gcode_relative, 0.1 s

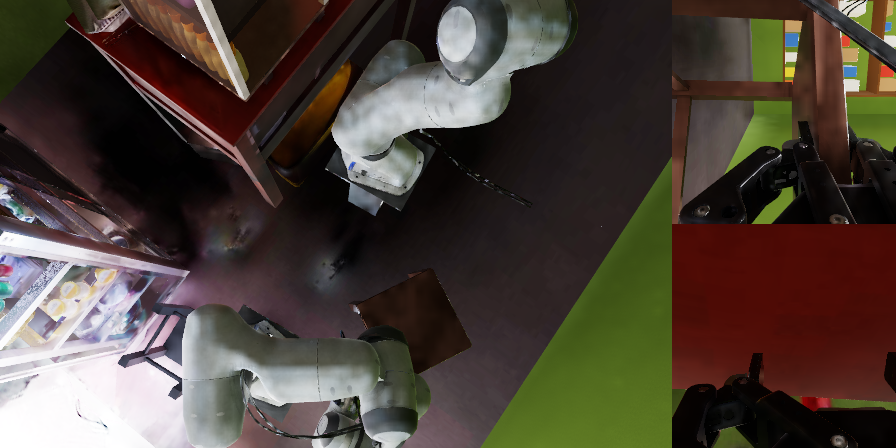R 357 -653 861, 50 1 -87, -1 100 0, 88. L -296 107 322, 0 -100 0, 0 0 100, 23. Camera -128 86 1686, 8 -14 -99, -87 -50 0

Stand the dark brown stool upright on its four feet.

T2 G91 G1 X-1.4 Y-0.1 Z-0.4 A0.4 B0.1 C-0.1 S0.4
